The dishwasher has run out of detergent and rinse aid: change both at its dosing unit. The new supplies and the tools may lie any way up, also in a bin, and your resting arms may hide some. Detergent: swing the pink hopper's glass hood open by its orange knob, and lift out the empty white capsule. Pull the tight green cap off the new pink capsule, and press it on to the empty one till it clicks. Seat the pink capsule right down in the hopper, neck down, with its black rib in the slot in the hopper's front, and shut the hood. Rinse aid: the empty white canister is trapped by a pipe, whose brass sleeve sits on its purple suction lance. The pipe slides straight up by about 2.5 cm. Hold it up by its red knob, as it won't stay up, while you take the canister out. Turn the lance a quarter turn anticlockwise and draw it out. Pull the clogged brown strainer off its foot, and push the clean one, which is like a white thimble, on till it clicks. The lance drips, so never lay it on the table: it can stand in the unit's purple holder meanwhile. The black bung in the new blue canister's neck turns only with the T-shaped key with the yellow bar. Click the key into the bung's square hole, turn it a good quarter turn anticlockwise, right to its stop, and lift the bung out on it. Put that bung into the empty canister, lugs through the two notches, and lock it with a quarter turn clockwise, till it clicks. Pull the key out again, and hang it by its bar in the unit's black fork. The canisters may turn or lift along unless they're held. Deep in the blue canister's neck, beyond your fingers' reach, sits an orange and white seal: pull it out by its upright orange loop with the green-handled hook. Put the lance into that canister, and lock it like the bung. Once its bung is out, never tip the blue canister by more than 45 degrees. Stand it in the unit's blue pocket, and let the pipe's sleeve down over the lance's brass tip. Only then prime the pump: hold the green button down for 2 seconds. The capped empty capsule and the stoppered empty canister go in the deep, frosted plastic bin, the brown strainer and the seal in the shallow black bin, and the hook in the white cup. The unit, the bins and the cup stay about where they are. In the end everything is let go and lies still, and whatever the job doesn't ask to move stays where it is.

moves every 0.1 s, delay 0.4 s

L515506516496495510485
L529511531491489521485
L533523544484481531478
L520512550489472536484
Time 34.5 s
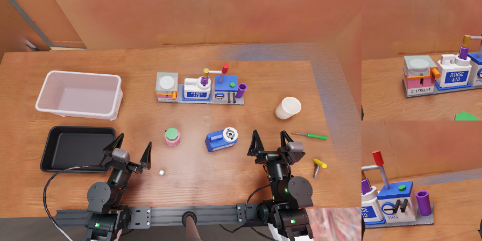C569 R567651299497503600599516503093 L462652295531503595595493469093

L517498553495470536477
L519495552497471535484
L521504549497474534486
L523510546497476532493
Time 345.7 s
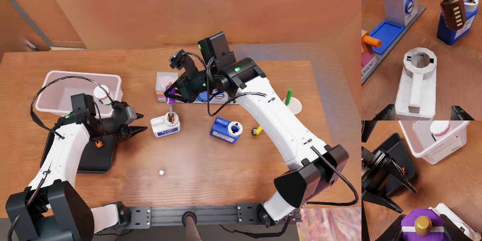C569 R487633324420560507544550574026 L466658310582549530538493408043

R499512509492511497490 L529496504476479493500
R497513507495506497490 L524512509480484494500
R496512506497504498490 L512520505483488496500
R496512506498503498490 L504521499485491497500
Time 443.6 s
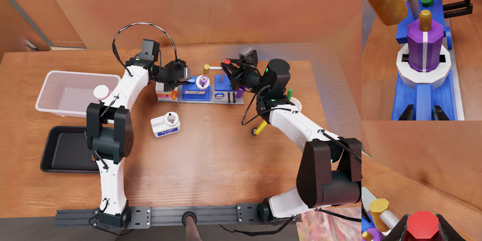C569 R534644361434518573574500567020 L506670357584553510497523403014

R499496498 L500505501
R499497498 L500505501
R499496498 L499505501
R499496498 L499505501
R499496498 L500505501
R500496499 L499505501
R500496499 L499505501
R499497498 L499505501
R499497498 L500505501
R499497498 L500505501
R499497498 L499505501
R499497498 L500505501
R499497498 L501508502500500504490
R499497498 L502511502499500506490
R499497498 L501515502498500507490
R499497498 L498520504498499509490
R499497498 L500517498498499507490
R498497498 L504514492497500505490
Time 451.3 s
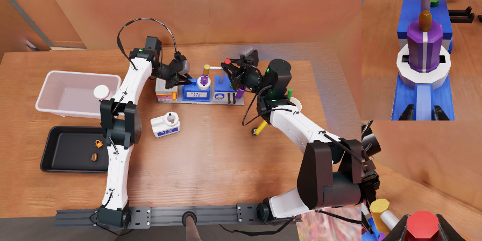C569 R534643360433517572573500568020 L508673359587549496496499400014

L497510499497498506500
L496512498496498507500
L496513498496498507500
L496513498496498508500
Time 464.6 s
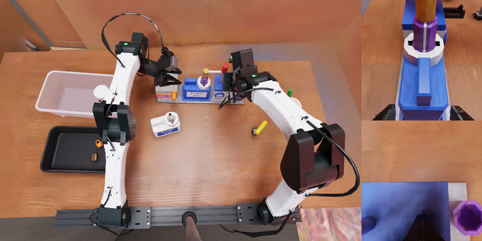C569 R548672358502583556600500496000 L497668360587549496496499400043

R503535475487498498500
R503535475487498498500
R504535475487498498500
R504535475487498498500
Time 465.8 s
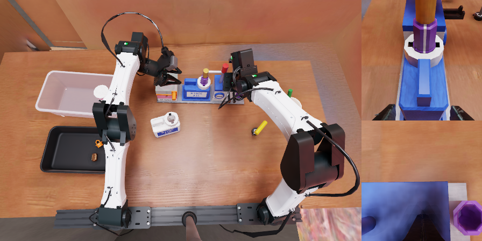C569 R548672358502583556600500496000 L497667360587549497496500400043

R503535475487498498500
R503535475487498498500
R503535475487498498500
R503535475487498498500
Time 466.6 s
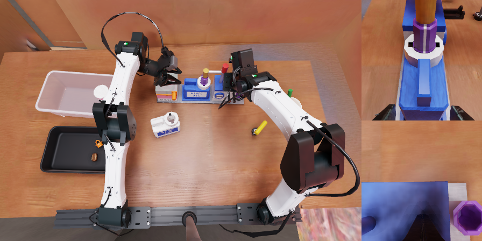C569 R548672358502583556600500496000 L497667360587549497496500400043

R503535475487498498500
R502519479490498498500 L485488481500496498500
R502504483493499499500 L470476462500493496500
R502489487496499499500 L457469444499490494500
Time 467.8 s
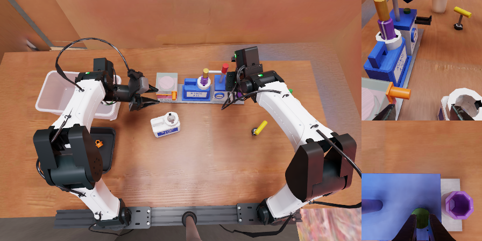C569 R549664354500581559600501499015 L475657331590541514515499401043

R524528435514458505525 L512523490505499498500
R519529437517456506528 L517512497
R515525438520454507518 L513506494493500495500
R509518443523455508508 L505506494492499496500
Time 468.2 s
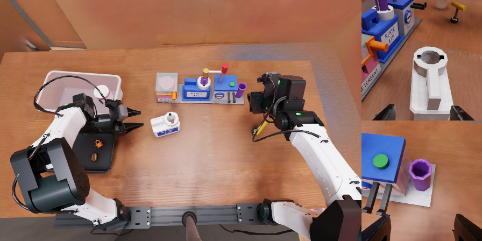C569 R567663335486571569599504516058 L461666315590535525528498404043

R505515450526457507500 L503507495494499497500
R492504480529468503500 L503507495495500498500
R488497507530478497500 L503507495496500498500
R485493510523486498500 L502507496497500498500
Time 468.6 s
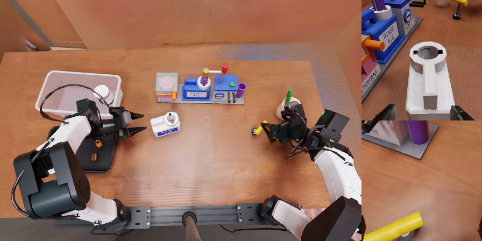C569 R582676314460565564589511544092 L464669315590533528528505404043

R485492503512493502500 L502507496497500498500
R487495496505496505500 L502507496496500498500
R488497495503497505500 L502507496496500498500
R489498495503498505500 L502507496497500498500
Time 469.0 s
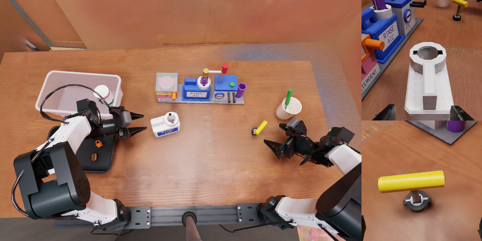C569 R583682308441554560573504568093 L464669315590533528528503404043

R489498494502498505500 L502507496497500498500
R489498494502498505500 L502507496496500498500
R488498494502498505500 L502507496496500498500
R488498494502498505500 L502507496497500498500
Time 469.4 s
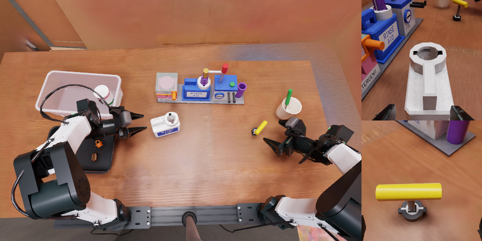C569 R583680309440551561571499571093 L464669315590533528528503404043

R488498494502498506500 L502507496497500499500
R489498494502498505500 L502507496496500498500
R489498494502498505500 L502507496496500498500
R489499494501498505500 L502507496497500499500
R489499494501498505500 L502507496497500499500
R489499494501498505500 L502507496496500498500
R489499494502498505500 L502507496496500498500
R489499494502498505500 L502507496496500499500
R490499494501498505500 L502507496497500499500
R491499495501499504500 L502507496497500499500
R492499495501499504500 L502508496496500498500
R492499495500499504500 L502508496496500498500
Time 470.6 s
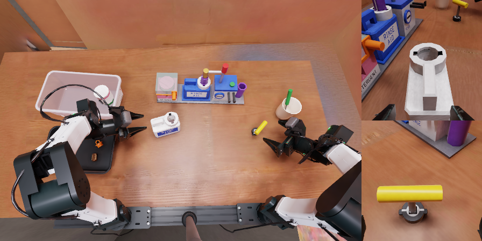C569 R582680309439550561570498571093 L464669315590533528528503404043

R492499496501499504500 L502508496496500498500
R493499496501499504500 L502507496496500499500
R492499495501499504500 L502508496496500499500
R493499495501499504500 L502508496497500499500
R487502498501498506500 L508513496495500500500
R481505500502496508500 L514518495493501500500
R476508501501496509500 L520520494490501500500
R476508501500497510500 L521521495489500500500
R479508502498499508500 L520519496489498500500
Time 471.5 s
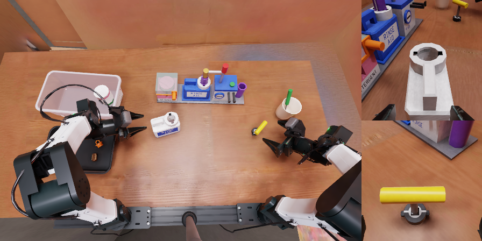C569 R582680309438549561570498572093 L464669315590533528528504404043

R481510502496501506500 L518519497489498500500
R483509500495501506500 L515517496488497500500
R485510498493502507500 L512518497489497500500
R490508496494502506500 L507516496489497501500
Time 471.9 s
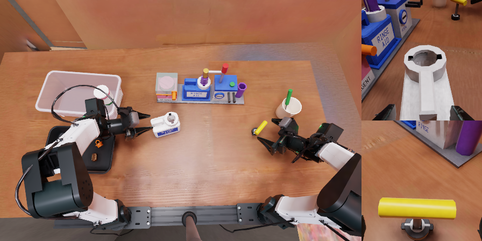C569 R577683312435546561566496575093 L470672316591533526525506403043

R492506494494501505500 L503514495490498501500
R497503497496501503500 L500508497494498501500
R500500500498501502500 L499501500498499500500
R500500500
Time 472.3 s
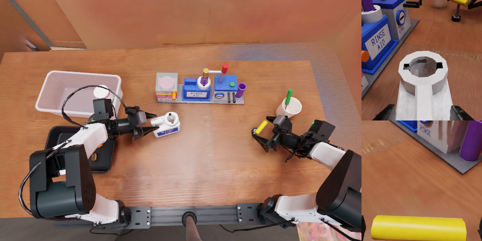C569 R573685315434545561566497575093 L475673316591533526526504403043

L499504500
L499505499
L499506499
L499506499
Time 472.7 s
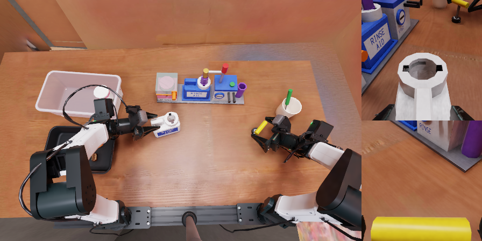C569 R573686315434545560567500574093 L476673316591533526527501404043

L499506499
L499506499
L499506499
L500506499
L500505499
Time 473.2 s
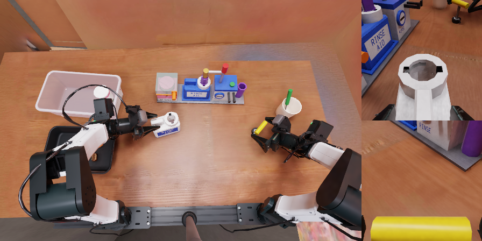C569 R573686315434545560568500574093 L476673316591533526527502404043

L500505499
L499505499
L499505499
L500505500
L500505500
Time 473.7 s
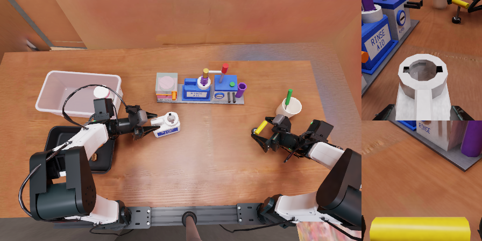C569 R573686315434545560568501574093 L476673316591533526527501404043

L500505499
L499505499
L500505499
L500505500
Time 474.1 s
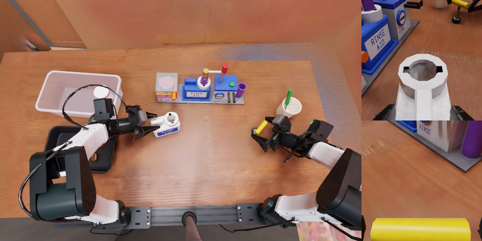C569 R573685315434545560567501574093 L476673316591533526527501404043

L500505499
L499505499
L499505499
L500505500
L500505500
L500505499
R500500500500500500460 L497510498497499501500
R500500500500500500460 L495516497497498501500
R500500500500500500460 L496515497497499501500
R500500500500500500460 L497515497496499500500
R500500500500500500460 L499508498498500500500
R500500500500500500460 L501502499500500500500
R501485502501500499490 L501502499500500500460
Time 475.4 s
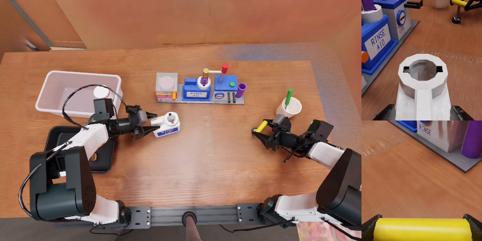C569 R573685315434545560567501574063 L476673316591533526527501404043

R501471503 L500502499500500500460
R495461505504497497490 L500502499500500500481
R489457507507495496490 L500502499500500500487
R465464506506488497490 L500502499500500500486
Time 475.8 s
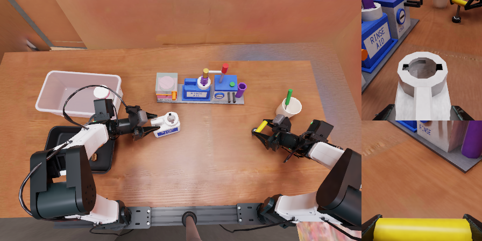C569 R573685315433545560567502574063 L476673316591533526527501404031

R446470503503482498490 L500502499500500500486
R435471502501478499490 L500502499
R436470503502479499490 L500502499
R437467505503479498490 L500502499
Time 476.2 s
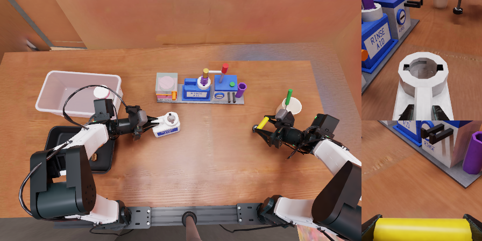C569 R570675315431545557564502577063 L476673316591533526527501404014

R437465504502480499490 L500502499
R437465505503479499490 L500502499
R436470505502479499490 L500502498
R435477505501479498490 L500502498
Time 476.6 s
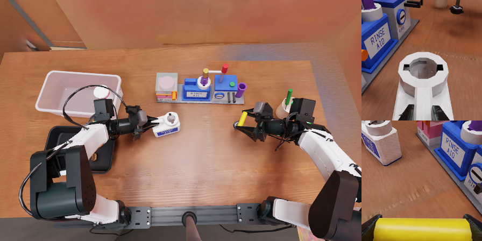C569 R547667316418544536541503591063 L476673316591533526527501404014

R435479506501479498490 L500502499
R433483506502478499490 L500502499
R432486507504477499490 L500502499
R435495505505477500490 L500502499
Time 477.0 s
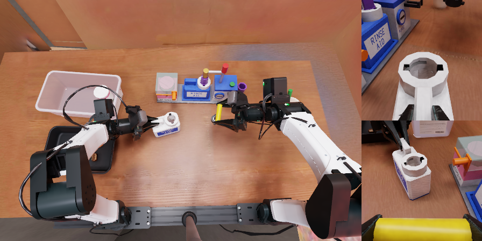C569 R527656317411544516518501598063 L476673316591533526527501404014

R438501506506477501490 L500502499
R460512504506485502490 L500502499
R479520503506491503490 L500502499
R494514501505496502490 L500502499
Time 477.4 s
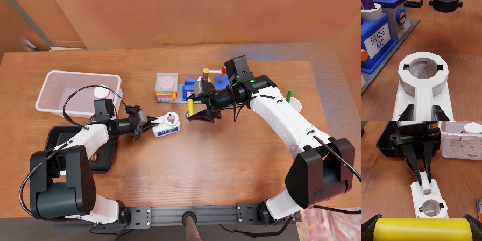C569 R500650318412545488488504599063 L476673316591533526527501404014

R499507501503498502490 L500502499
R500505500 L500502499
R500505499 L500502499
R500505499 L500502499
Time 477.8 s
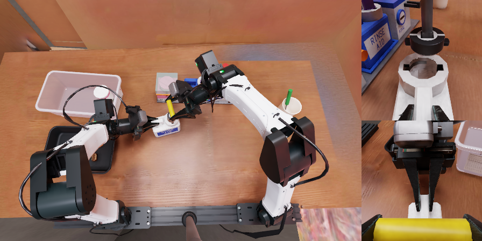C569 R486654319415546475472502596063 L476673316591533526527501404014

R500505499 L500502499
R500505499 L500502499
R500505499 L500502499
R501506498 L500502499
R501505499 L500502499
R501503499 L500502499
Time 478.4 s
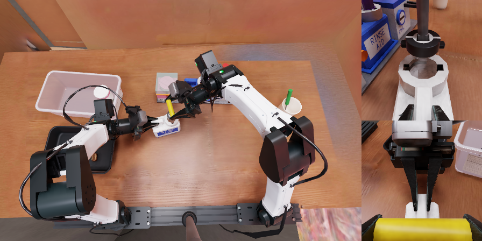C569 R486654319415546475472500596063 L476673316591532526527501404014

hold
hold
hold
L500502500
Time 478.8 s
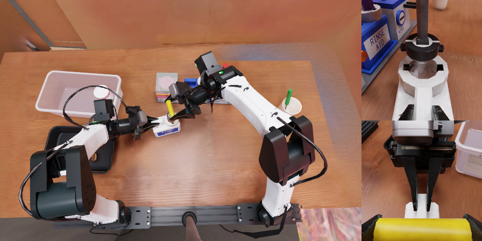C569 R486655319415545474471499596063 L476673316591532526527501404014

hold
L500502500
L500502500
L500502500
R500503501 L499502500
R499506500500499499490 L499502500
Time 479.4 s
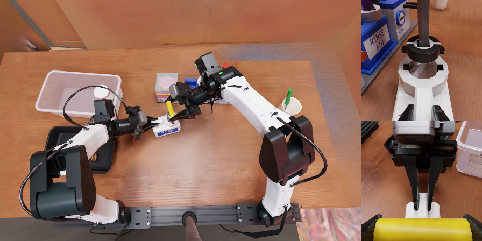C569 R486655319415545474471500596063 L476673316591532526527501404014

R499508500 L500502500
R498510500499499499490
R498507499
R499504499 L499502500
R498501499 L499502500
R498500499 L499502500
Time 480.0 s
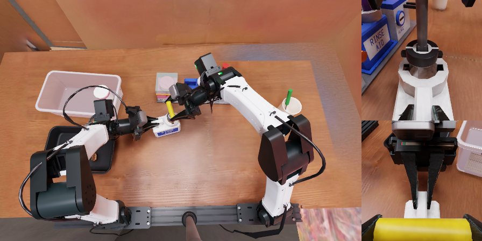C569 R486657319415545474470499595063 L476673316591532526527501404014

R498500499
R498500499
R498500499 L500502500
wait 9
R500503500500499500490
R501507500499499499490
R501510500
R500509501500498500490
R500509500
R500510501501498500490
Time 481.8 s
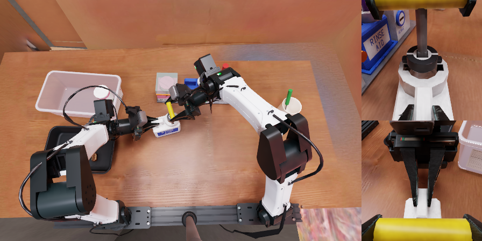C569 R486659319415546473470501595063 L476673316591532526527501404014

R502512501501499497490
R504516501501500494490
R506521502500501492490
R507526501500501490490
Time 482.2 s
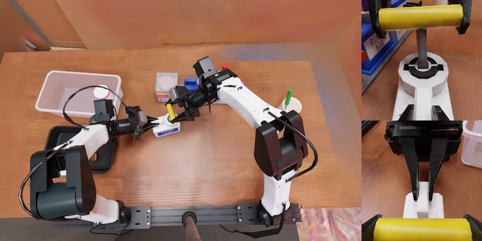C569 R486663319416546471469503595063 L476673316591532526527501404014

R507526501500501490490
R507525501499501490490
R506523500499501492490
R505522500498501493490
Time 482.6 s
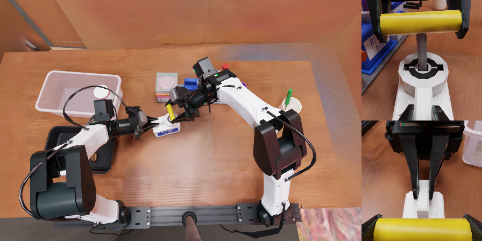C569 R486664319416546471468502595063 L476673316591532526527501404014

R502511500499500497490
R500499500501500501490
hold
hold
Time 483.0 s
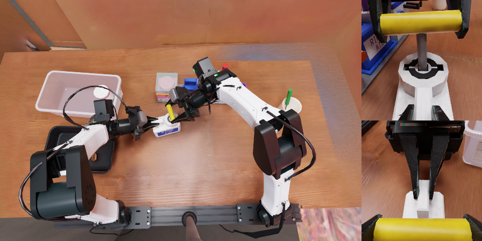C569 R486664319416546471468502595063 L476673316591532526527501404014

hold
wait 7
R502506501499512497490
R504510502499525494490
R506510501493535492490
